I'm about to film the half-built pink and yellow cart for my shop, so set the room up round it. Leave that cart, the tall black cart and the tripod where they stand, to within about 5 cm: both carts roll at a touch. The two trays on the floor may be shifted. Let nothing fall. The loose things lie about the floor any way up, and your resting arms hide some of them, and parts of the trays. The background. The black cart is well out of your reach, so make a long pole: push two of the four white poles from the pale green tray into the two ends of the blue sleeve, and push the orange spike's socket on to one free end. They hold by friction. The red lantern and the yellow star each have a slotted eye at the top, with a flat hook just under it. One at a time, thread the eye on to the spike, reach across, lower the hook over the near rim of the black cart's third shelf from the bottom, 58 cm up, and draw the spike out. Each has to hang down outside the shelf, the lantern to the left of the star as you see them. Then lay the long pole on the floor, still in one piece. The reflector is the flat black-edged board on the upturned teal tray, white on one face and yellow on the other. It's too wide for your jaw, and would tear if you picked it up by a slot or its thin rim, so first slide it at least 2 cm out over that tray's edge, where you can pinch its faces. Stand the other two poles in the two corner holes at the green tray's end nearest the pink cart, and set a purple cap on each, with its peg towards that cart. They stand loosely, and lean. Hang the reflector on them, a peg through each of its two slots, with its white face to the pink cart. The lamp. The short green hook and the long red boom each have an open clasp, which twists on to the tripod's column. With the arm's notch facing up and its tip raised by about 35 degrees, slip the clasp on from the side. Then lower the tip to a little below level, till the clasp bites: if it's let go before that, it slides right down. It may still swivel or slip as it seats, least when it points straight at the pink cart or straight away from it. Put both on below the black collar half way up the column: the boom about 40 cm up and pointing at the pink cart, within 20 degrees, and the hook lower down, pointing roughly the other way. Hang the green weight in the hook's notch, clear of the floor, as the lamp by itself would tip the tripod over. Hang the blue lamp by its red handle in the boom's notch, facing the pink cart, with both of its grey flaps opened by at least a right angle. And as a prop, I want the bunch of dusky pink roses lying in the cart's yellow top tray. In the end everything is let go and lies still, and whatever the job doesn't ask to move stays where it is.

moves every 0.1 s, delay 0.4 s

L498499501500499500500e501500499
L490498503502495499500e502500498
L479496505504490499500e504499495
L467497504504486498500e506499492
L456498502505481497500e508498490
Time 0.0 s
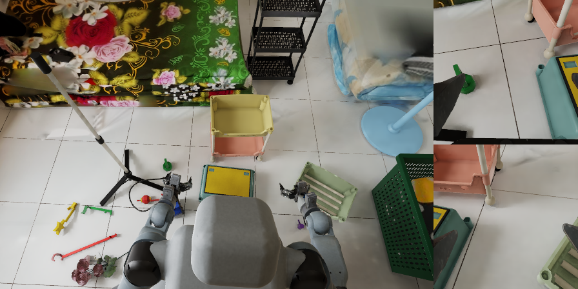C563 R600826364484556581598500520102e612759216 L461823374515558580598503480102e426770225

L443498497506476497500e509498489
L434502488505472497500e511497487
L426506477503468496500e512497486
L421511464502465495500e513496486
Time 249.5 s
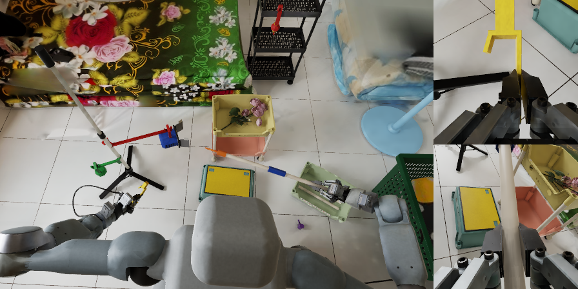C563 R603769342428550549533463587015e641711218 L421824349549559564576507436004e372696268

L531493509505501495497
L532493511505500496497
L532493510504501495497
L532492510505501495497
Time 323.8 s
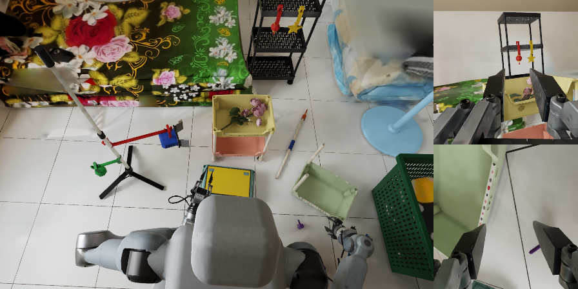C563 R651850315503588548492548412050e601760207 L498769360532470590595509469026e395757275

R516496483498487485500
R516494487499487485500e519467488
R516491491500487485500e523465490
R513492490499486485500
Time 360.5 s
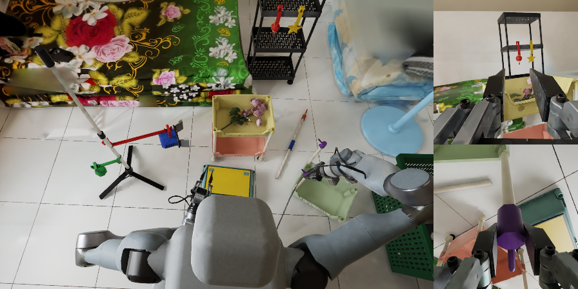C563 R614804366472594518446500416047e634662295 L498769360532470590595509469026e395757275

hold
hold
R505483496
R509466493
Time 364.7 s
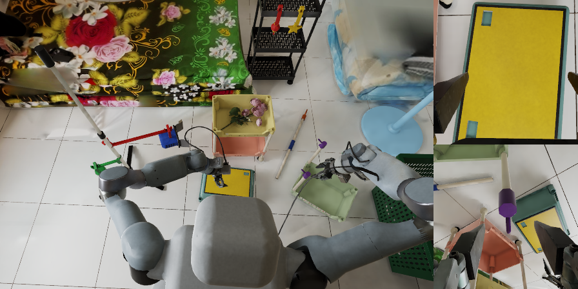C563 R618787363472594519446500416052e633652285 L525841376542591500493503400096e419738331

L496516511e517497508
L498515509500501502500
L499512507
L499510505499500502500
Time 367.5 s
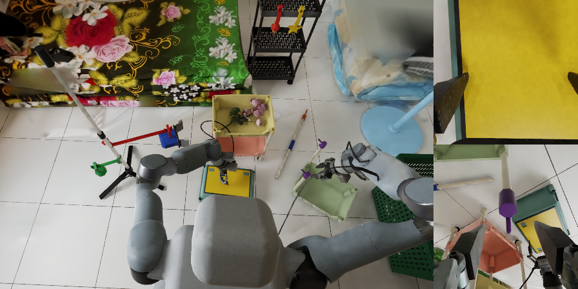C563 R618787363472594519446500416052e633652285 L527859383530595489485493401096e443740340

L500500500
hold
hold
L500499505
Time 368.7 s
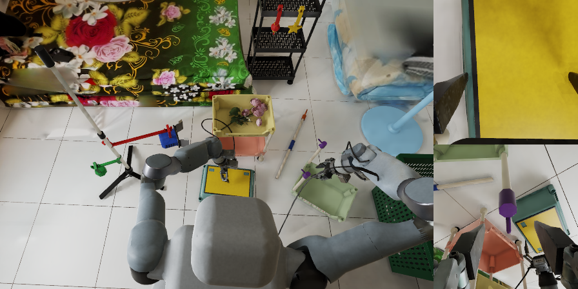C563 R618787363472594519446500416052e633652285 L528860387530595489485494401097e447741340

L499500480
L499500476
L500499477
L501499484
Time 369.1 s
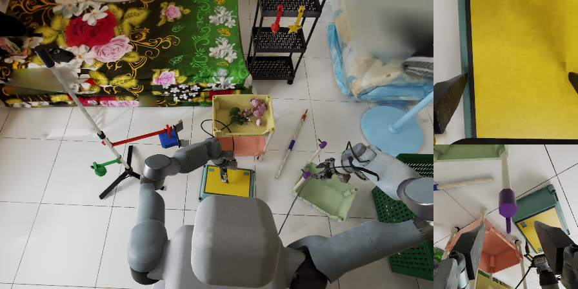C563 R618787363472594519446500416052e633652285 L527861385530595490486494401097e445741340

L502499487
L500500488
L500500488
L500499489
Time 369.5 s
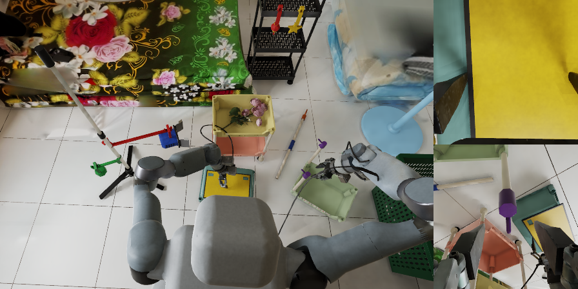C563 R618787363472594519446500416052e633652285 L526861377530595490485494401097e440741338

L501499493
L501500494
L500500493
L500500491
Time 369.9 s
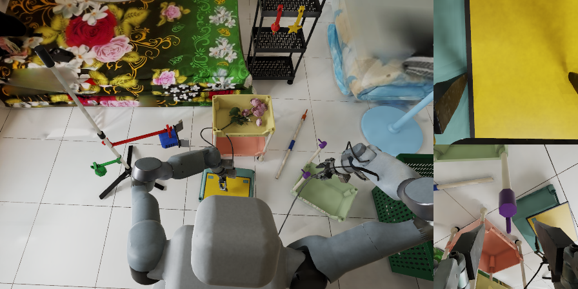C563 R618787363472594519446500416052e633652285 L525861373530595490485494401097e437741338

L500499492
L501499495
L501499498
hold
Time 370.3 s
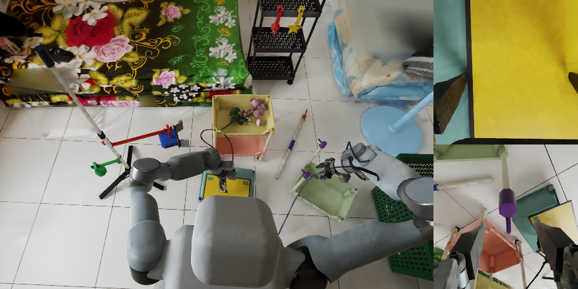C563 R618787363472594519446500416052e633652285 L525861371530595490485494401097e436742337

hold
L499478497503501498500
L498456495506501497500
L498450492512503495460
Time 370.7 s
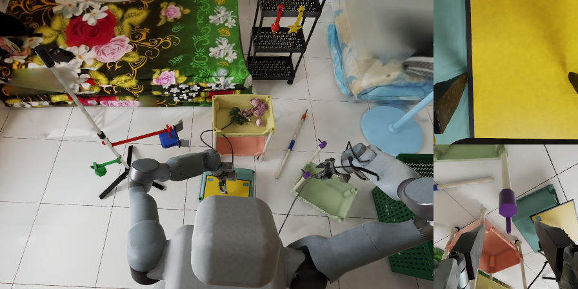C563 R618787363472594519446500416052e633652285 L525861370530595490485494401097e433740337

L501456488517505493460
L498464480518505493460e459481486
L497465479517505493469e463481485
L495466479517505494481
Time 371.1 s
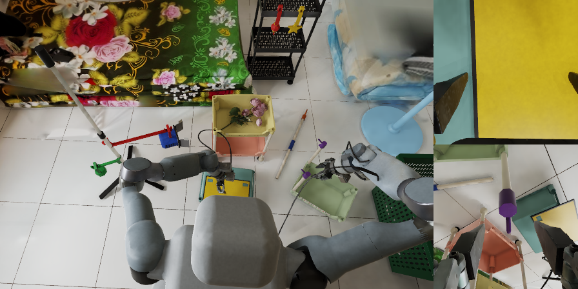C563 R618787363472594519446500416052e633652285 L523849370532595499484504401088e424736335

L495467481518504494490
L496472479518505493500
L495478477517505493500
L494485478516504494500e480495482
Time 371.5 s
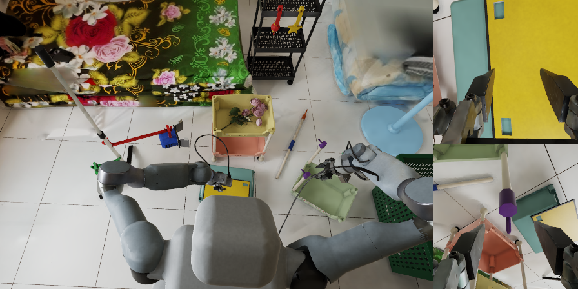C563 R618787363472594519446500416052e633652285 L520833365542587525481535408038e407730327

L494489479516504494500e484497484
L493496479517504494500
L491502480517503495500
L491510479516504495500
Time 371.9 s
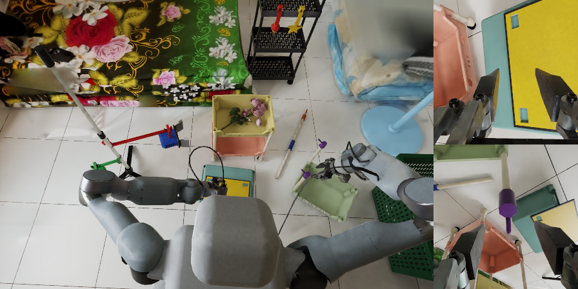C563 R618787363472594519446500416052e633652285 L518824360550576542480557420037e398729320

L491513481516504495500
L487523483516503495500
L488527483517503495500
L488534483517503496500
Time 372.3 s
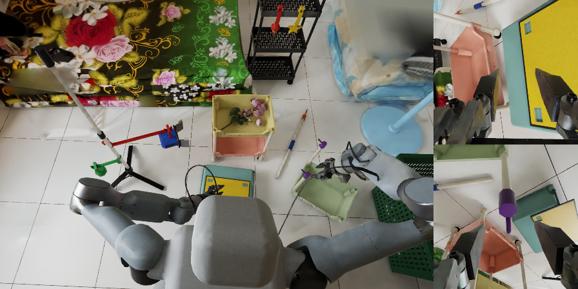C563 R618787363472594519446500416052e633652285 L517821354559557557482578440037e394732313

L489536484517503496500
L489535486516503497500
L489531488513502497500
L491525492511501498500
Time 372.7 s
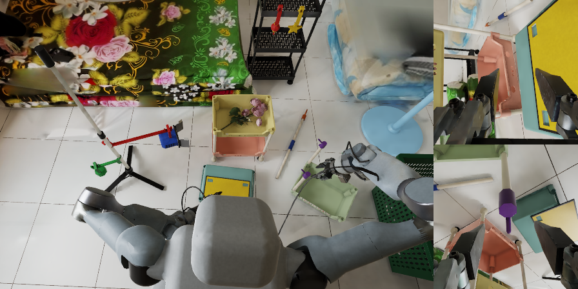C563 R618787363472594519446500416052e633652285 L513828347566535566488592463037e396741308

L494515497507501499500
L496511498506501499500
L497509499506501499500
L497511497505501499500
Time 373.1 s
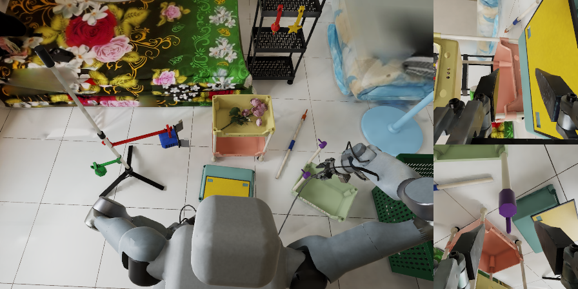C563 R618787363472594519446500416052e633652285 L510839341570518569493598482037e403754303

L497509498505501499500e506512489
L497508499505501499500e506512488
L497507499505500499500
L497507499505500499500
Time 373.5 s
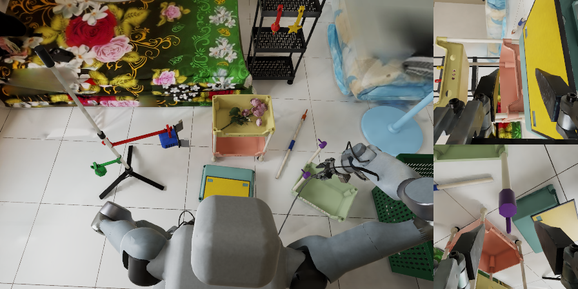C563 R618787363472594519446500416052e633652285 L509842340571512569494599489037e406759300

L498507499504500499500
L498504500
L499501501
hold
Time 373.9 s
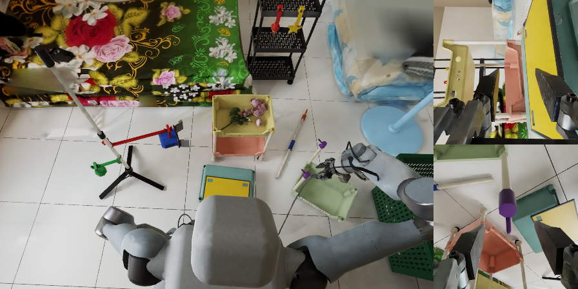C563 R618787363472594519446500416052e633652285 L508844338572506569496600496037e408762297

hold
hold
hold
hold
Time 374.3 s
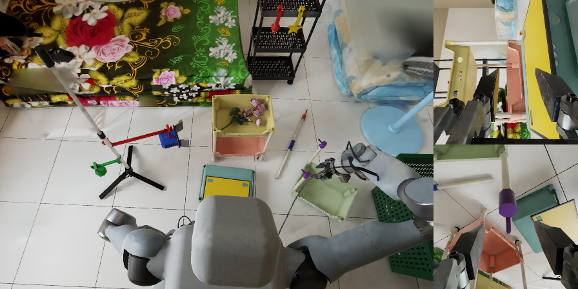C563 R618787363472594519446500416052e633652285 L508845338572504569496600498037e412765296

hold
L500515501
L499530501
L497537501499499501500
L504525509
L514512517
L520503521
L517501519e510505502
L512501515e507504499
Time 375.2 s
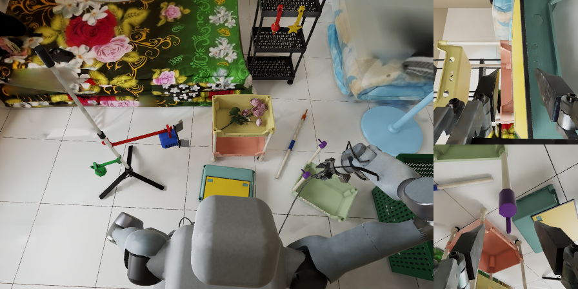C563 R618787363472594519446500416052e633652285 L509856339572505569496600497037e418770294

L505497508500499500464
L501493502500500500464
L501494500500500500475
L501496501500500500495
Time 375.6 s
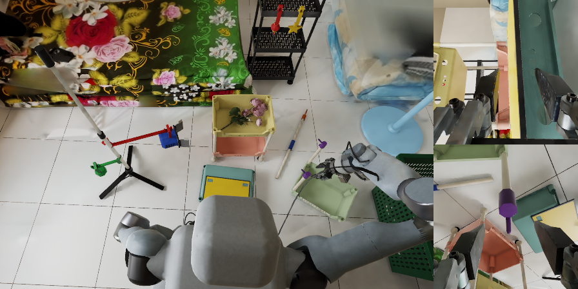C563 R618787363472594519446500416052e633652285 L516856346572505570496600497032e422772295

L500490499
L500482499
L501485500
L504492499
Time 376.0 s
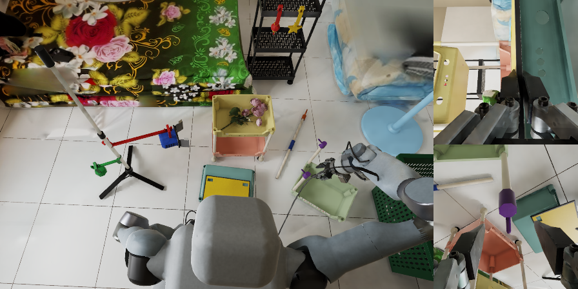C563 R618787363472594519446500416052e633652285 L516854347572504570497600498005e420771296

L503498498
L502499499
hold
hold
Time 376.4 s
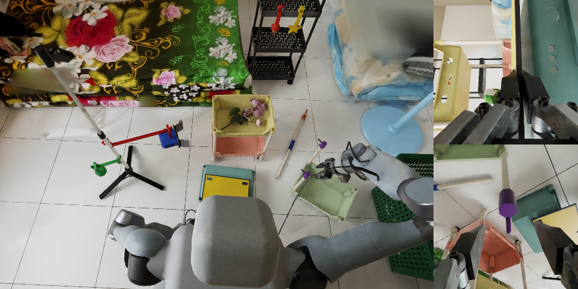C563 R618787363472594519446500416052e633652285 L516850347571505570496600497005e417768297

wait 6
L497487502499498498496
L495477504498497497496
L494475506498497497496
L497480506498498497496
L495486507497497496496
L493490508497496496496
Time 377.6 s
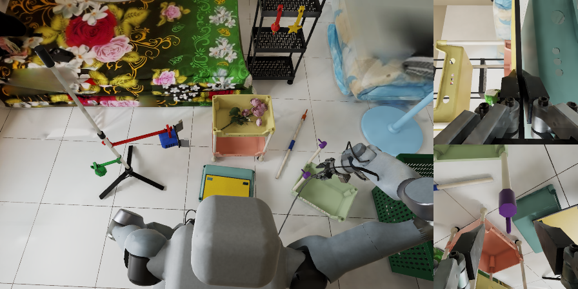C563 R618787363472594519446500416052e633652285 L515846347571505571498600496005e415767297

L492492509497496496496
L494494507498496496496
L494495506498496497496
L494496504498497497496
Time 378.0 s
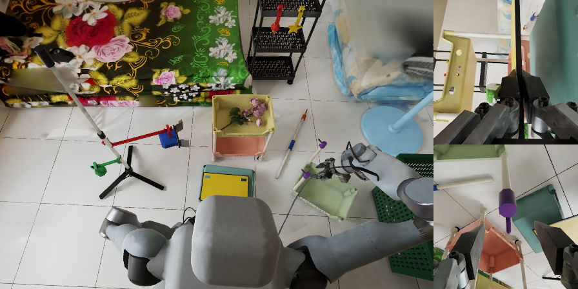C563 R618787363472594519446500416052e633652285 L512840349568504573503600491005e410764297

L494495505498497497496
L494495506498497497496
L497496504
L498498502
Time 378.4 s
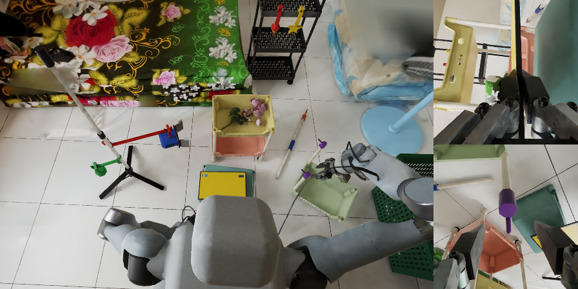C563 R618787363472594519446500416052e633652285 L510839351565504576507599489005e409763297

hold
L499499501
L499499501
L499499501
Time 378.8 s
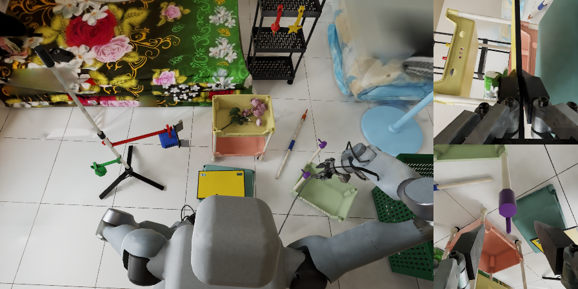C563 R618787363472594519446500416052e633652285 L509838352564504577509599487005e408763296

L498499502
L498499502
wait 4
L490493506495496495496
L480487511490492490496
L475483511488492487496
L477482507487493487496
L476482503486495488496
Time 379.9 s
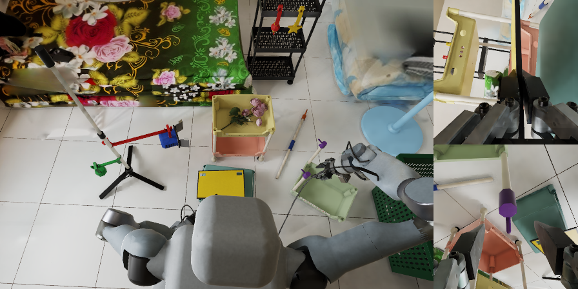C563 R618787363472594519446500416052e633652285 L507837353562504578513598485005e406761295

L478482500485496488496
L479483496484497490496
L482482493483498490496
L484482488483500491496
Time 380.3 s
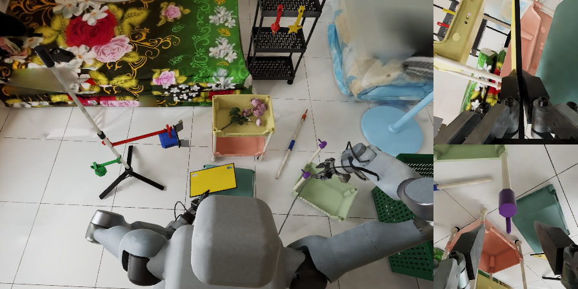C563 R618787363472594519446500416052e633652285 L496832357554510583532590469005e398755293

L486483484483501491496
L489484481482502492496
L492486478482502493496
L497486478482502493496
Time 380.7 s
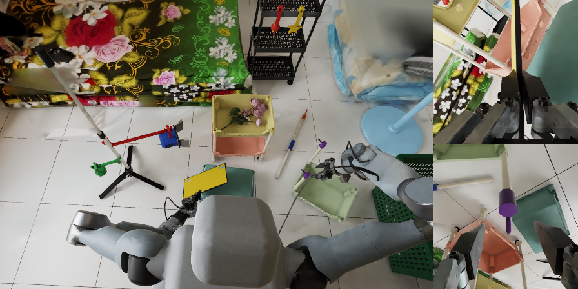C563 R618787363472594519446500416052e633652285 L486826354554524581546572448005e387741289

L501487476481503493496
L505487477482502493496
L507488479482502493496
L513489480482502492496
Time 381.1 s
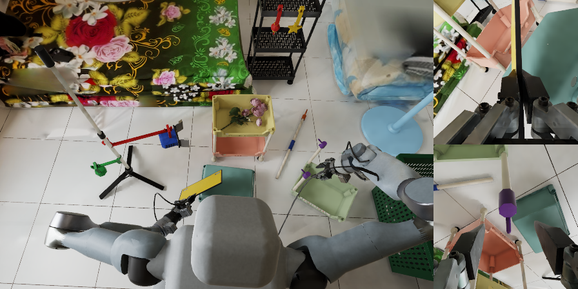C563 R618787363472594519446500416052e633652285 L482823347558537573550554433005e380728285

L513489484483501492496
L518490487483500490496
L520491490484500490496
L522492492484501490496
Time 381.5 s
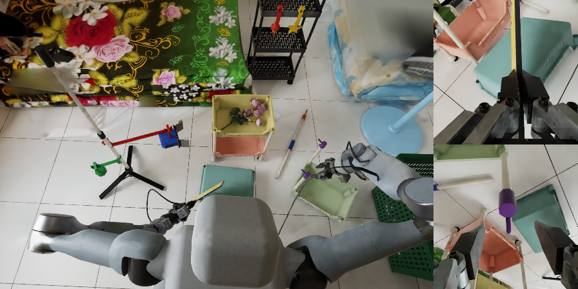C563 R618787363472594519446500416052e633652285 L483820338563549560553529420005e376718282

L523493494484500489496
R498496485 L521495498488500490496
R495493471 L520496498490501491496
R492491464 L516499499490500492496
